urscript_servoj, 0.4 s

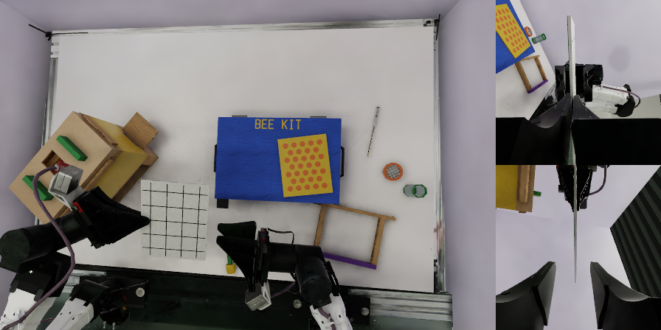R joints 25 66 17 71 -62 -90, 215 -67 275, 5 98 18, -35 -15 93, 40. L joints -15 60 41 21 51 -70, 251 85 316, 43 -90 1, -34 -15 93, 3. Camera 327 -194 896, 5 13 -99, 4 -99 -13
servoj([0.4383, 1.1543, 0.3030, 1.2473, -1.0763, -1.5684]) # right
rq_move(155) # right
servoj([-0.2541, 1.0511, 0.7081, 0.3747, 0.8926, -1.2183]) # left
rq_move(248) # left

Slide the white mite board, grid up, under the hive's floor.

servoj([0.4726, 1.1705, 0.3731, 1.1544, -1.0471, -1.6115]) # right
rq_move(158) # right
rq_move(255) # left
